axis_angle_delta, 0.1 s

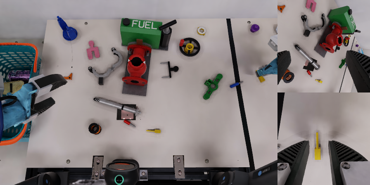R 385 -481 35, 17 4 -99, 30 -95 1, 30. L 256 216 206, 60 -48 -64, 34 -58 74, 93. Camera 106 -15 709, 28 1 -96, 0 -100 -1

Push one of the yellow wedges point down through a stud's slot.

right position: 0.2 0.4 -1.3; rotation: -0.06 -0.65 0.76 0.6; gripper: 2.9
left position: 0.0 0.0 0.0; rotation: -0.82 0.06 -0.57 0.1; gripper: 9.4
